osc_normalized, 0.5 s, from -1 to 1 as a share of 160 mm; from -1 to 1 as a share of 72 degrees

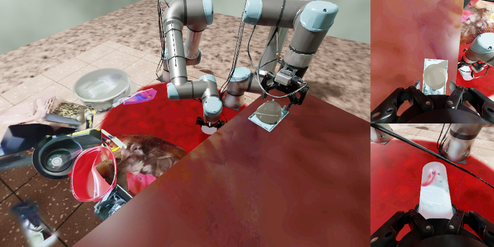R 317 232 38, -40 -15 -90, -34 94 -1, 85. L 344 487 357, -1 1 -100, -19 -98 -1, 87. Camera 957 468 822, -56 -35 -75, -53 85 0

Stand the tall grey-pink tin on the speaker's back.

[0.022, 0.241, 0.755, 0.163, -0.165, 0.095, -0.01, -0.650, 0.577, 0.043, 0.001, -0.001, 0.266, -1.00]
